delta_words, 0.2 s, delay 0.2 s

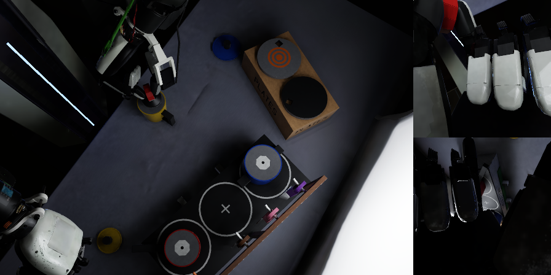R -297 632 -37, -31 94 15, -85 -34 41, 90, tips 39 129 71, 43 9 79, 22 74 7, 36 73 -8, 46 74 -26. L -129 696 309, 24 97 7, -93 25 -25, 14, tips 47 -89 64, 46 -47 67, 24 -71 8, 36 -69 -6, 50 -67 -21. Camera 833, 0 96 28, 100 0 0

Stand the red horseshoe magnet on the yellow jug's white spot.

R right 0 tipaway 0 open 4t500499500i500500500 L left 3 down 10 near 1 tipaway 0 close 14t500500500
